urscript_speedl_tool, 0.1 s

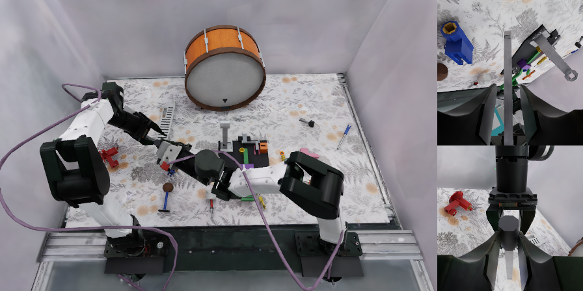R -190 639 387, -85 -12 52, 51 -46 73, 20. L -217 711 454, 51 84 17, 53 -47 71, 30. Camera 853, -2 86 51, 100 2 0

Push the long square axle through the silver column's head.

speedl(in_tool([0.000, 0.000, 0.000, 0.00, 0.00, 0.00]), a=5) # right
rq_move(255) # right
speedl(in_tool([0.007, 0.001, -0.002, -0.02, 0.02, 0.06]), a=5) # left
rq_move(169) # left
